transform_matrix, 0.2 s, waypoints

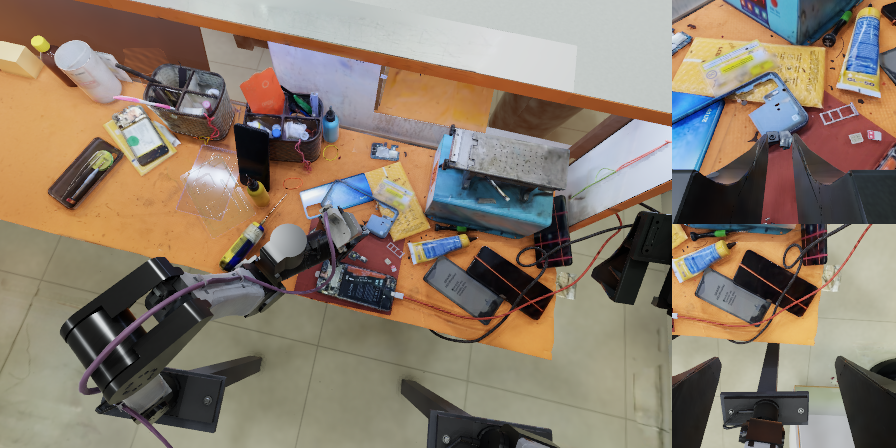R 275 -356 326, 51 0 -86, -1 -100 0, 87. L 357 -19 62, 59 -78 -21, -80 -60 -1, 17. Camera 154 1 774, 28 4 -96, 15 -99 0
right matrix: 0.859 -0.011 0.512 0.275 -0.012 -1.000 -0.003 -0.356 0.512 -0.004 -0.859 0.326; gripper: 0.087
left matrix: 0.120 -0.802 0.585 0.357 -0.175 -0.597 -0.783 -0.019 0.977 -0.009 -0.212 0.062; gripper: 0.017

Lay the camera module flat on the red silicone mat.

right matrix: 0.858 -0.012 0.513 0.275 -0.012 -1.000 -0.003 -0.356 0.513 -0.004 -0.859 0.327
left matrix: 0.177 -0.802 0.570 0.348 -0.237 -0.597 -0.766 -0.008 0.955 0.000 -0.296 0.026; gripper: 0.011
